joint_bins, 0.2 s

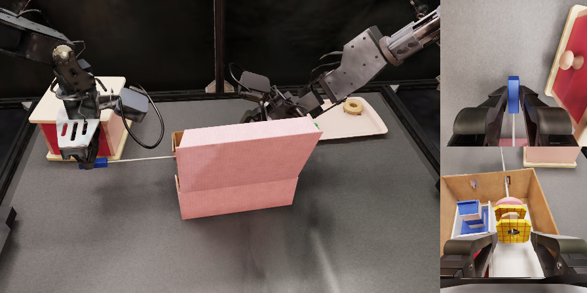R joints -29 17 33 109 18 -129, 176 -13 50, 3 74 -67, 100 -5 -1, 45. L joints 35 -7 42 2 56 30, 155 253 70, 0 1 -100, 100 8 0, 14. Camera -314 55 530, 73 -6 -69, -8 -100 0

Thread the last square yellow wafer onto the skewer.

130 129 125 126 127 132 0 128 128 128 128 128 128 0
